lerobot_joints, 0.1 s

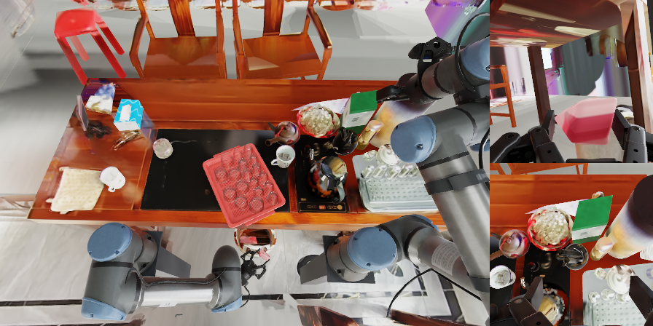R joints -71 -53 -113 -76 82 15, 374 -439 1175, 49 0 -87, 2 -100 0, 87. L joints -175 -221 -52 105 126 14, 63 -101 394, 65 -74 17, -73 -67 -13, 63. Camera -148 -35 1745, 48 3 -88, 3 -100 -2
{"right_j1.pos": -71.4, "right_j2.pos": -53.3, "right_j3.pos": -112.7, "right_j4.pos": -76.0, "right_j5.pos": 81.7, "right_j6.pos": 14.7, "right_grip.pos": 99, "left_j1.pos": -175.5, "left_j2.pos": -221.0, "left_j3.pos": -52.0, "left_j4.pos": 105.2, "left_j5.pos": 126.3, "left_j6.pos": 13.7, "left_grip.pos": 71}

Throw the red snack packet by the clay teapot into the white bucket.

{"right_j1.pos": -71.4, "right_j2.pos": -53.3, "right_j3.pos": -112.7, "right_j4.pos": -76.0, "right_j5.pos": 81.7, "right_j6.pos": 14.7, "right_grip.pos": 99, "left_j1.pos": -171.7, "left_j2.pos": -223.9, "left_j3.pos": -46.8, "left_j4.pos": 103.9, "left_j5.pos": 125.1, "left_j6.pos": 12.5, "left_grip.pos": 71}
